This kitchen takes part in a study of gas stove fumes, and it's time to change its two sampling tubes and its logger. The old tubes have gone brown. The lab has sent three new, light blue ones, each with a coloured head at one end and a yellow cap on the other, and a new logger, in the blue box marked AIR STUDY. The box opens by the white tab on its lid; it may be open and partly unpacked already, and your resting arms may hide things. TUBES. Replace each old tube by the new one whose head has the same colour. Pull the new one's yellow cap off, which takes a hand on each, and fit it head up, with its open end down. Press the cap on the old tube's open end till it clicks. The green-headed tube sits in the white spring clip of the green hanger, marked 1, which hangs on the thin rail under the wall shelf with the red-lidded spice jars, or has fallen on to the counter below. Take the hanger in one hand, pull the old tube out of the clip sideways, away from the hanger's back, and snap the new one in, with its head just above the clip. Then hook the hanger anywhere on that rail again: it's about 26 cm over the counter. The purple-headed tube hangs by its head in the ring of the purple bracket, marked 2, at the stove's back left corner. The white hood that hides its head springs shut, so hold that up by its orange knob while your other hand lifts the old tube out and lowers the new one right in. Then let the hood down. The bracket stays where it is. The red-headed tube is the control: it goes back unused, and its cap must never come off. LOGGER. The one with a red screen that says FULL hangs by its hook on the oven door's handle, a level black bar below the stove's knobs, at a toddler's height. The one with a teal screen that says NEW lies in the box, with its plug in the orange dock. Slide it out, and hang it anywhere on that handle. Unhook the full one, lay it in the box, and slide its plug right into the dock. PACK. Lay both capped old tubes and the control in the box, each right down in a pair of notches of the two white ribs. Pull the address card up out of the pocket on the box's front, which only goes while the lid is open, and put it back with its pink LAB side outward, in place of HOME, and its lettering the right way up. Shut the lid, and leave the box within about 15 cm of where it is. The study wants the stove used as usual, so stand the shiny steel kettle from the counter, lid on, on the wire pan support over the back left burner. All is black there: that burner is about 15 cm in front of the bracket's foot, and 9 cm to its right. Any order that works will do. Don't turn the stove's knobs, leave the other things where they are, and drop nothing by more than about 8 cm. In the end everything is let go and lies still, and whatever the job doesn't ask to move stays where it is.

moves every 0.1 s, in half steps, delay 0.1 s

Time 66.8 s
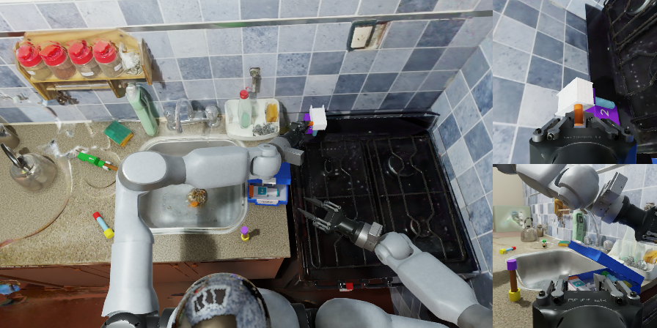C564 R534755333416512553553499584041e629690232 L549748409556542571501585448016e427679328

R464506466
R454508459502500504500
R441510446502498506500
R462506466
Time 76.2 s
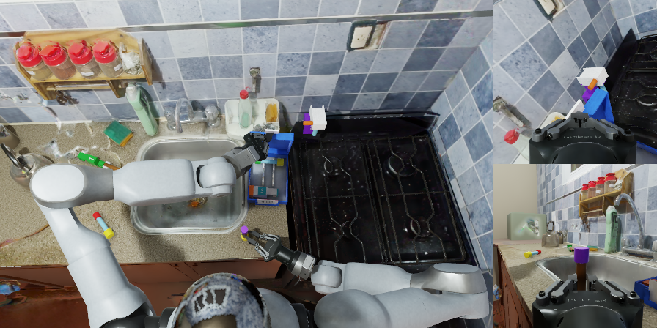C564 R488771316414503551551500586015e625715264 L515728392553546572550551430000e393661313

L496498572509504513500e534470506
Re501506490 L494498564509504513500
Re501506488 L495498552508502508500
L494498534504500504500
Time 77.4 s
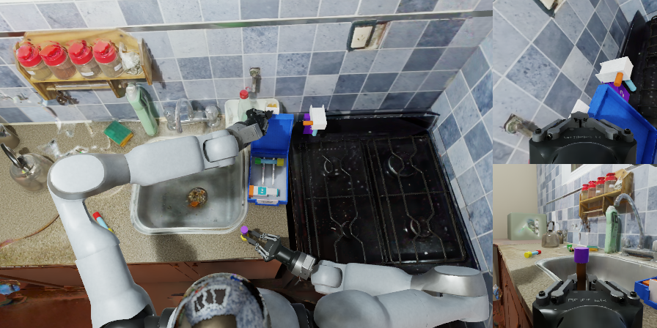C564 R488771316414503551551500586015e625716262 L516730409551545573540562433000e401658316

L497498510
Re500506492 L498496506
Re500506492 L498498504
L496498504
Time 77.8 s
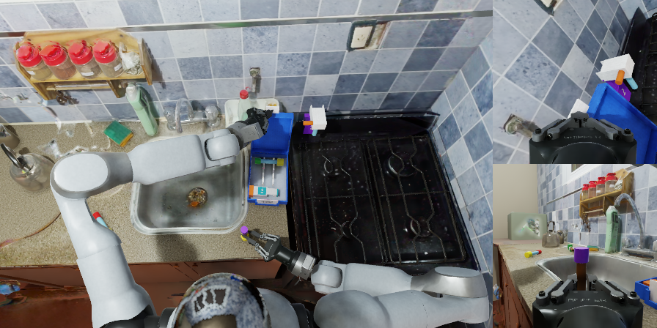C564 R488771316414503551551500586015e625716262 L516730410551546573539563433000e403657316

L496498502
hold
hold
hold
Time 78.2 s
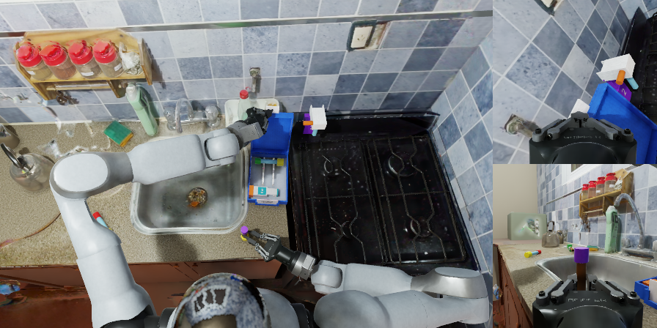C564 R488771317414503551551500586016e625716262 L515729410551546573539563433000e402657315

hold
L483488479500500500534
L467476456500500500534
L461470444498502500527
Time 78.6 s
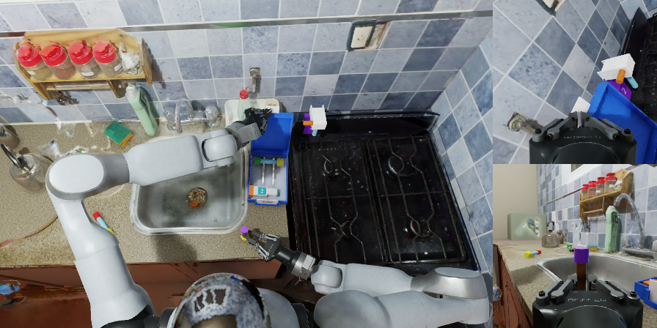C564 R488771316414503551551500586016e625716261 L511726407551545574540563434025e399656313

L482486459498502500509
R500478500 L474502462494500500500
R500456502 L459514453490498499500
R500440502 L445512451490496497500
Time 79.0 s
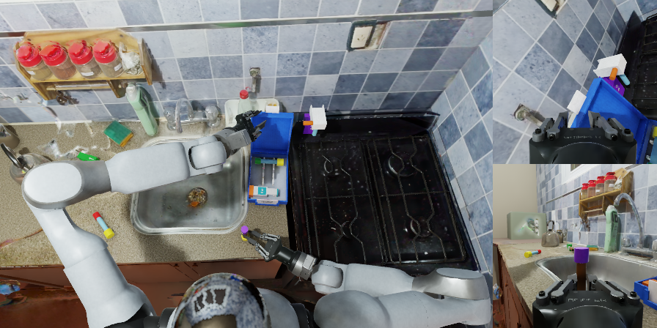C564 R489767317414504551551500586016e626714260 L504725399550548572541560432034e391653308

R498460500 L472510464494498498500
R503476510500498494490 L472516466492498500500e477490477
R511482521497496486490 L458522459488496497500e470490468
R516472527499496484490 L447524457486496497500
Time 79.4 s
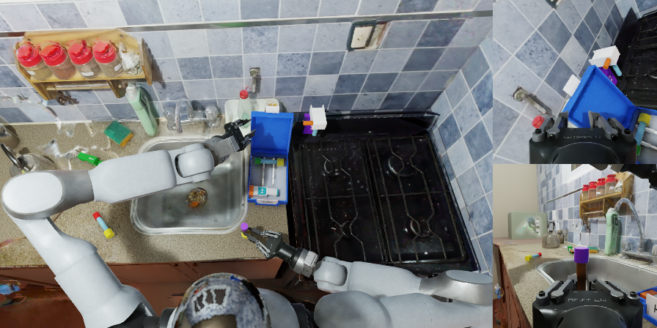C564 R490763318413509549549500587016e628708258 L496728392549551570544555429034e383653302

R509476517500498492490 L470518468490498497500
R509484517498498492490 L470516470492498498500
R511492519497496486490 L456522461488496497500
R516484529499498484490 L445528455486494497500
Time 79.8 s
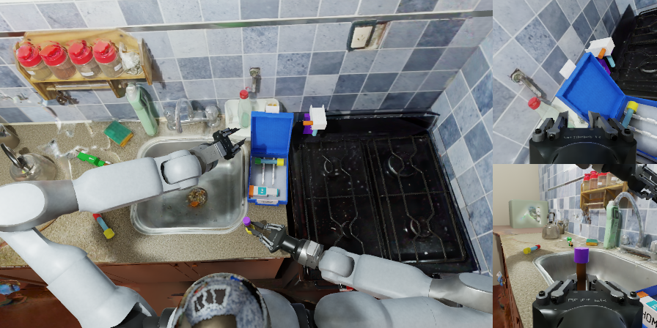C564 R492761322414518547547497588016e629702255 L487732386549555568548548426034e376653296

R509486519500498492490 L470516468492498498500
R507486516500498492490 L470516468490498497500e480494471
R513492521497496486490 L456520461488496497500e472494460
R516484529497496484490 L445524457486492497500
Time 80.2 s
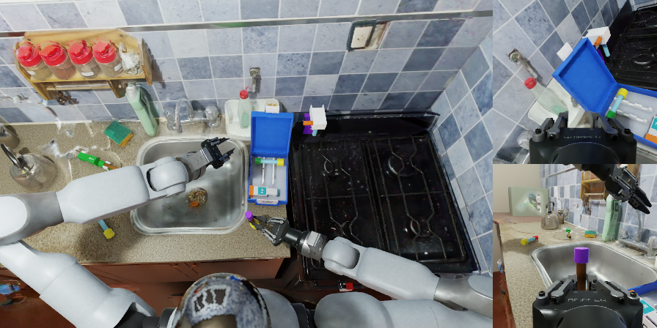C564 R495760326415527545545495589016e629699253 L478735379548559565551542425034e369655288

R509486521500498492490 L470518470492496498500
R507486518500498492490 L470514472492494498500
R513492521497496486490 L454518465490490495500
R516486529499496484490 L442522458488486495500
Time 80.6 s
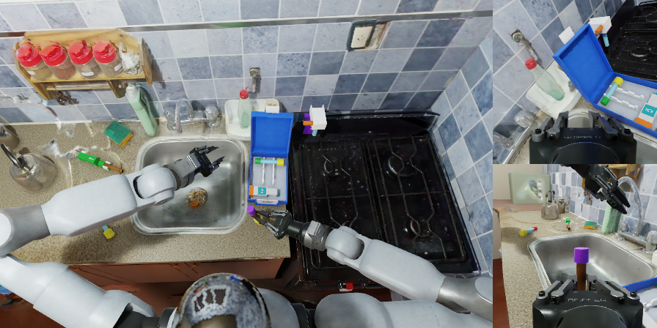C564 R497758330417536542543494590016e630698252 L469739373545562564557535425034e363657281

R511488521501498490490 L468516472492492498500e486494469
R513490523501500490490 L467512476492488498500e490490469
R517492525497498484490 L450516471492482498500
R516488531497496484490 L444520467490480495500
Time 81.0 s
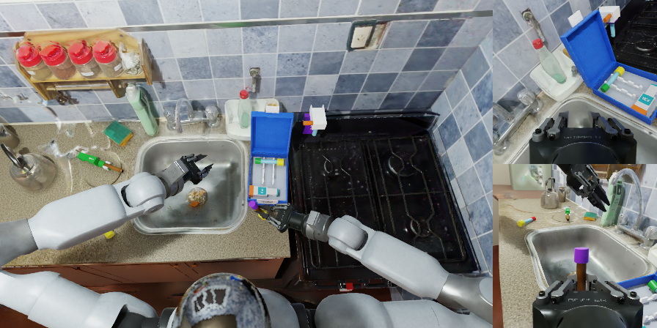C564 R501757333420545540541492591016e630697252 L459742367540565565565529430034e358659272

R514486535499496484490 L444520465490476493500
R518488537497496480490 L440518468492472496500e479514453
R512486531499496486490 L458516473492480498500e492496467
R510486533499496486490 L457512475494480496500
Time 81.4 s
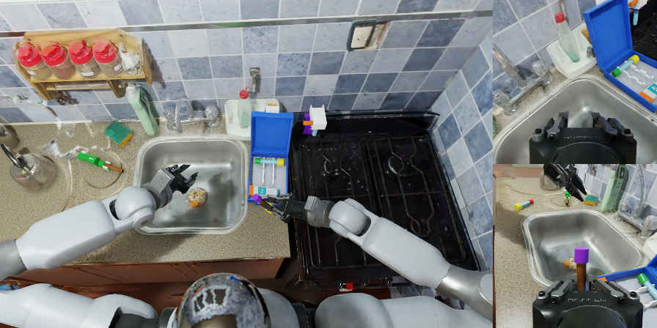C564 R504756339426557535536490593016e629699258 L447746361529568567579522443034e352665262

R512496533495496482490e491524542 L443514475492474494500
R508490533499498486490e492522536 L458516473492480496500e488514465
R506494530499498486490 L457512475494480498500e492508467
R508500529495496482490 L444514473492474496500
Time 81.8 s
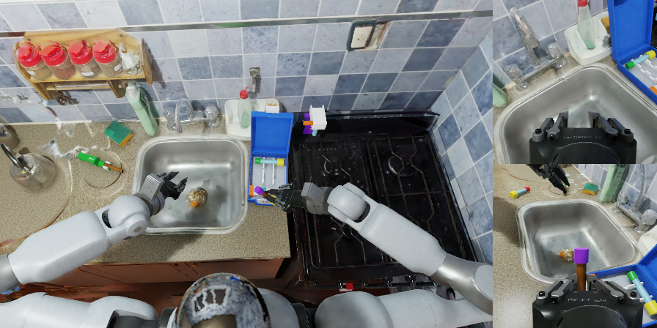C564 R507756344432566532533489594016e627701264 L437748358521570568587517455034e350669255

R502492530499496486490 L457514475492480496500
R502496532499496486490 L457512477494480496500e490528467
R504502530495496482490 L444514473492474496500e489546457
R504500528497496484490 L457514477492478496500
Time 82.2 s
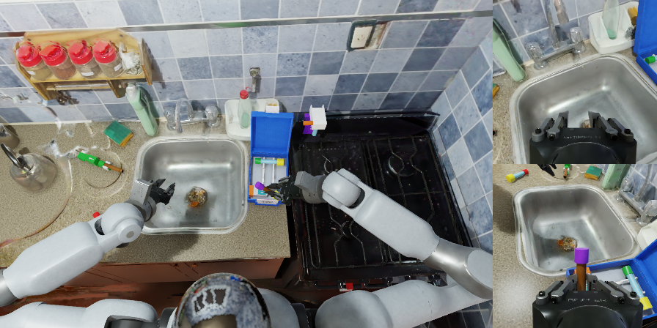C564 R507756349439575527529489595016e625698274 L426752352511574566595512471034e347675247

R508502533499496482490 L459512477494480496500
R504508530495496480490 L443514475492474496500
R504506528497496482490 L455514475492478496500
R506506530499496482490 L449510479494478498500e519414479
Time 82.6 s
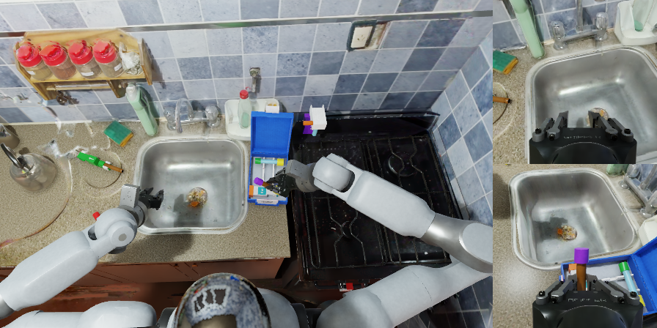C564 R508757354448582524525488596016e619682285 L416754348503577564599508486034e347674240

R506510530495496480490 L444516473492474496500e524414475
R502506528497498482490e453422545 L449512479494478498500
R504506530497498482490e449426541 L451514477494478498500
R506508532497496478490 L444516473492474496500
